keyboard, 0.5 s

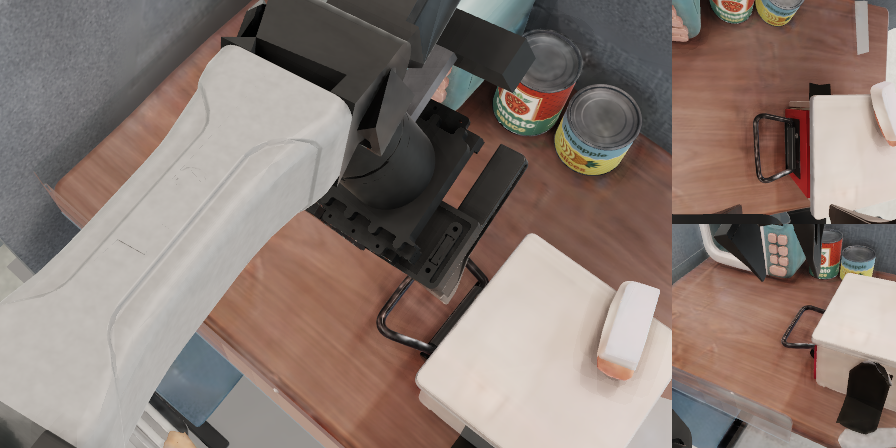R 46 617 218, 40 91 4, 73 -30 -62, 74. Camera 770, 0 93 37, 100 0 0

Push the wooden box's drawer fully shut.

> x1
